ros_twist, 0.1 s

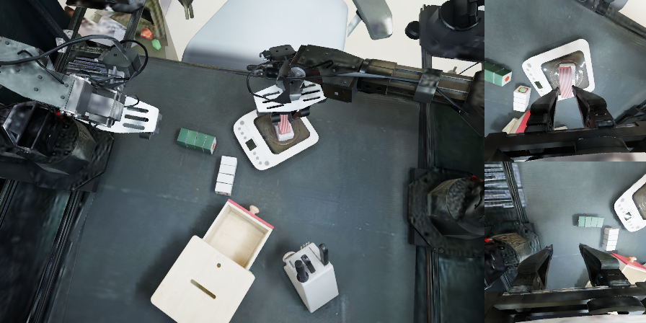R -38 -261 166, -25 0 -97, 5 100 -1, 54. L -138 43 90, -1 -1 -100, -39 92 -1, 24. Camera 178 -6 745, -29 -4 -96, -16 99 0

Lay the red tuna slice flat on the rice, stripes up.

right_twist: {linear: {x: 0.000, y: 0.000, z: 0.000}, angular: {x: 0.00, y: 0.00, z: 0.00}}
right_gripper: {position: 0.054}
left_twist: {linear: {x: 0.003, y: -0.006, z: -0.025}, angular: {x: 0.00, y: 0.00, z: 0.00}}
left_gripper: {position: 0.014}
